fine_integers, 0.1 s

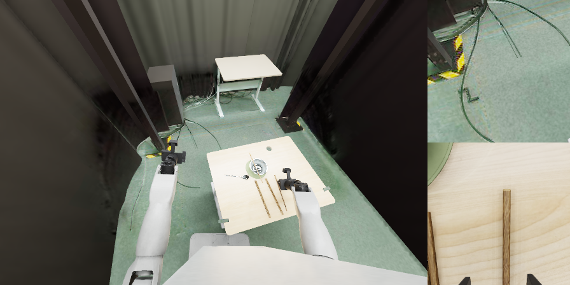R 477 -415 70, 50 4 -87, 8 -100 0, 34. L 590 295 274, 79 10 -61, 0 -99 -15, 89. Base. Camera 159 59 999, 57 0 -82, 0 -100 1
47717,-41545,7006,-30109,-1225,-8098,3360,59037,29529,27382,-26983,959,-13142,8948,0,0,0

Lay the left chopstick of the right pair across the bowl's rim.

47286,-41885,6719,-30109,-1225,-8098,3404,59034,29539,27381,-26983,957,-13142,8934,1,9,-1
